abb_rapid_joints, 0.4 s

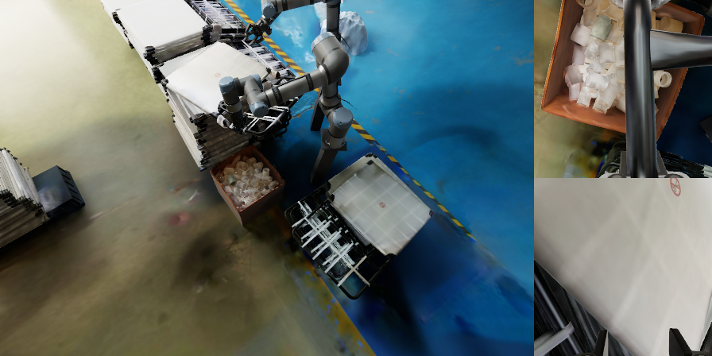R joints -83 -103 -89 -209 -107 90, 610 -268 867, 68 38 -63, 65 7 75, 48. L joints -67 -108 -86 -83 99 55, 571 430 818, -16 11 -98, -54 -84 0, 19. Camera 388 1268 1934, 2 -45 -89, -100 -7 2
T_ROB_R: MoveAbsJ [-82.5,-103.1,-89.4,-208.6,-106.7,90.5], vmax, fine, tool0;
T_ROB_R: g_MoveTo 48.3;
T_ROB_L: MoveAbsJ [-67.4,-107.9,-86.0,-82.6,99.4,54.6], vmax, fine, tool0;
T_ROB_L: g_MoveTo 18.7;

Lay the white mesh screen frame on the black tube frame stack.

T_ROB_R: MoveAbsJ [-55.0,-104.9,-80.5,-245.0,-81.2,134.3], vmax, fine, tool0;
T_ROB_R: g_MoveTo 48.2;
T_ROB_L: g_MoveTo 0.0;
